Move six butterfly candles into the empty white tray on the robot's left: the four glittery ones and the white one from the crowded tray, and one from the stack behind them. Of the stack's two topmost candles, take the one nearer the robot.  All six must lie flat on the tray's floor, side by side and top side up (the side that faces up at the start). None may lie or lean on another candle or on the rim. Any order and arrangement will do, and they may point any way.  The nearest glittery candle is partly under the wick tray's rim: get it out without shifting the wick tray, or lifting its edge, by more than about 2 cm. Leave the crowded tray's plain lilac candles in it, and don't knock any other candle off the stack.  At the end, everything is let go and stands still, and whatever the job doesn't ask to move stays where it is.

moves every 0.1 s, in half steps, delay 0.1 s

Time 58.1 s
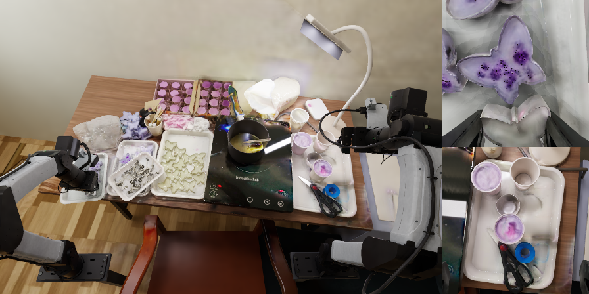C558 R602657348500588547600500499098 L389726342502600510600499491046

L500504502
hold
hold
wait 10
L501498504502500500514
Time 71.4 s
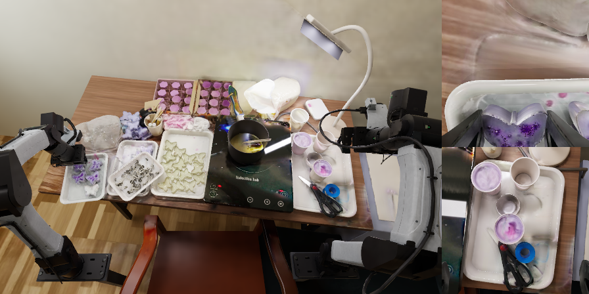C558 R602657348500588547600500499098 L371725368499598518599499511047

hold
hold
hold
hold
L500502500498500500514
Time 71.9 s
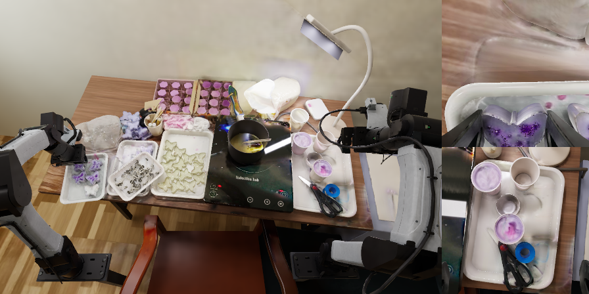C558 R602657348500588547600500499098 L371725368499598518599499511047

L500500500498500500508
L500478500504500501500
L498454502510500503500
L500428500517498504500
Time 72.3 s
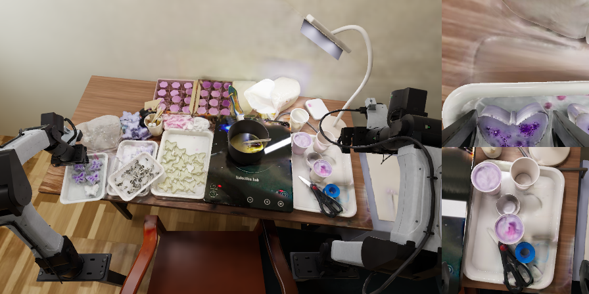C558 R602657348500588547600500499098 L372725368499598518599499511055

L500402502523496505500
L527386520527496506491
L554384539529496506491
L591418562519496503495
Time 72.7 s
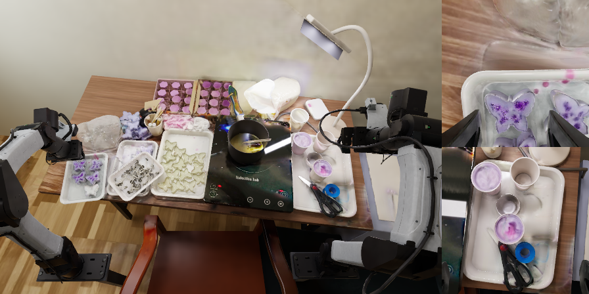C558 R602657348500588547600500499098 L376713370498596528600499510047

L607450570510494503500
L613470575506492501500
L611484573504490501500
L600478579510488503500
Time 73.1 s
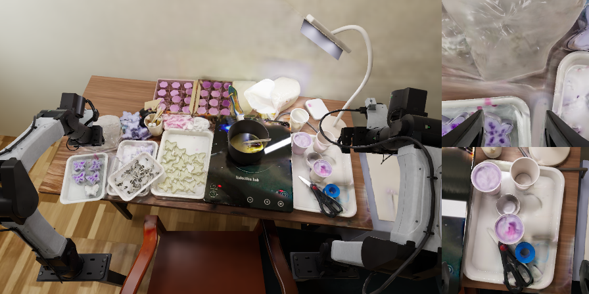C558 R602657348500588547600500499098 L397707382500595531600498506046

L591466588517486504500
L574470584517486504500
L563476576517488504500
L545492558513490504500
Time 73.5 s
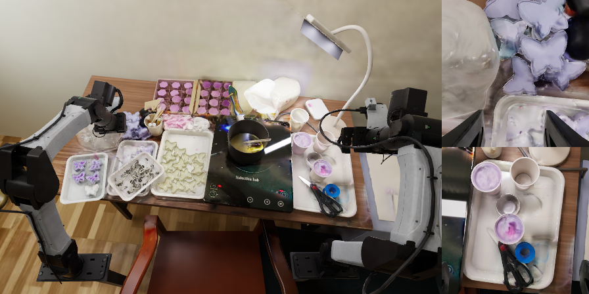C558 R602657348500588547600500499098 L414704396500592539600497508046

L533504546511492505500
L518516526505494503500
L507522509501498504500
L501510504
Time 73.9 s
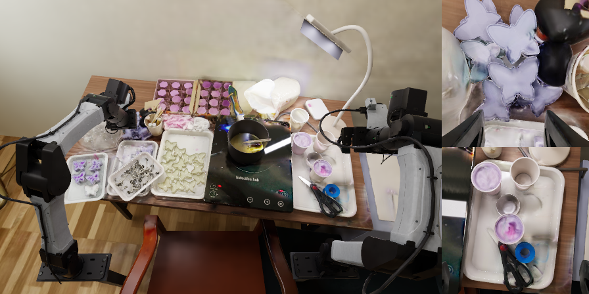C558 R602657348500588547600500499098 L418708400499592540600497509046

hold
L498504498
L498504498
L498504498
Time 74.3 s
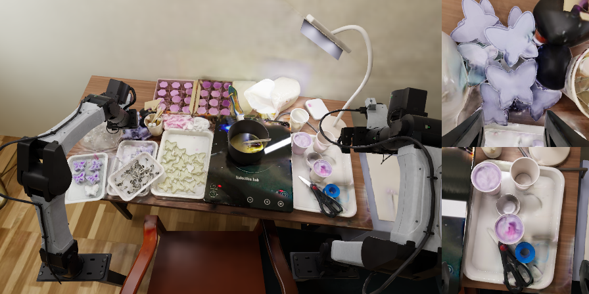C558 R602657348500588547600500499098 L419708400499591541600497509046

L496504499
L496504499
L498504498
L500504498
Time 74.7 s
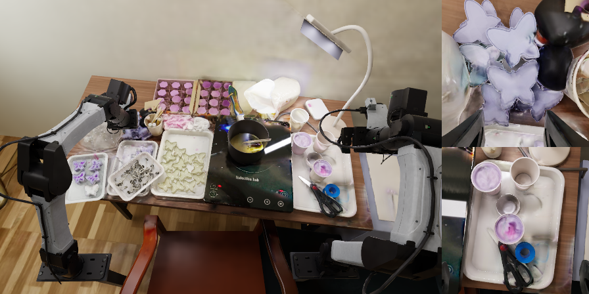C558 R602657348500588547600500499098 L418708401498591541600498509046

L500504498
L500504498
L500504498
L502504498
L502508500498498498500
L502512502498496498500
L503520504
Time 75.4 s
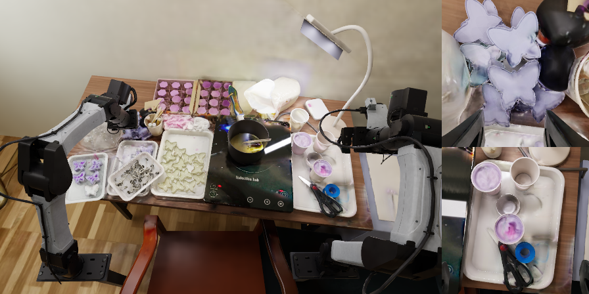C558 R602657348500588547600500499098 L418709401497592540599499510046

L505524507500496498500
L503526506498496498500
L502532500494498501500
L500530500
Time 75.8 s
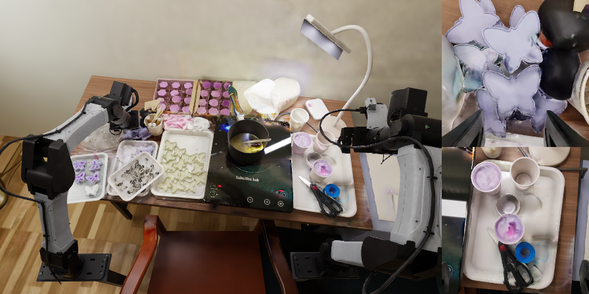C558 R602657348500588547600500499098 L418713402497592539599498512046

L500522502496502503500
L500512500
L500508500
hold
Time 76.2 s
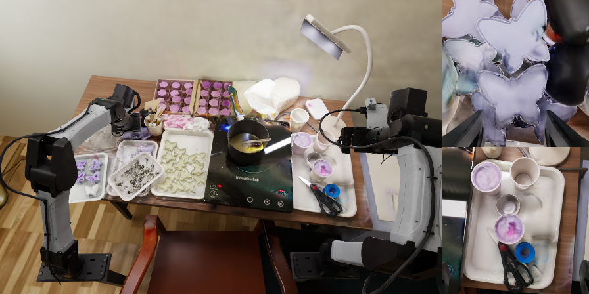C558 R602657348500588547600500499098 L418716402496592538599499512046

hold
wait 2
L502502500500502500477
L500502498500502500477
L500502498498502500490
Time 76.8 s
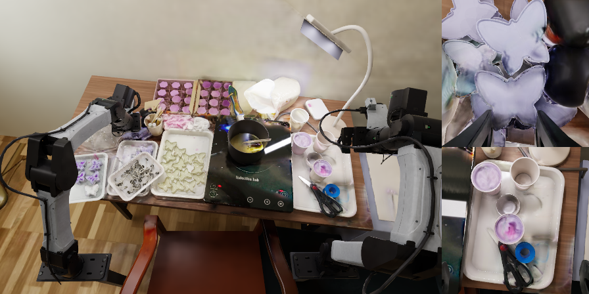C558 R602657348500588547600500499098 L418716402496592539599499512031

L499502496498502500492
L499502496498502500492
L499502496498502500492
L491478493500500500490
L484456490504500499490
L480434485
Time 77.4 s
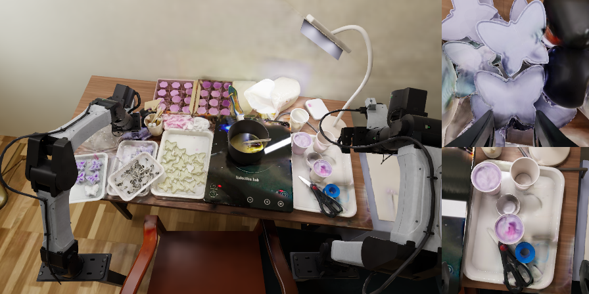C558 R602657348500588547600500499098 L418716402496592538599499512031

L479414481508500499490
L468394476516500496490
L455382468522500495490
L425412438516500496490
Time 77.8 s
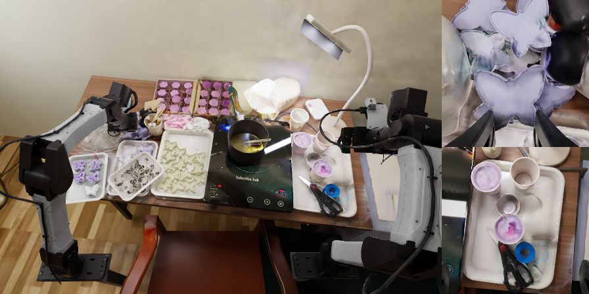C558 R602657348500588547600500499098 L415708397496592539599500511031

L406448418507502495490
L403480398
L410492391504506497490
L425492383510508499490
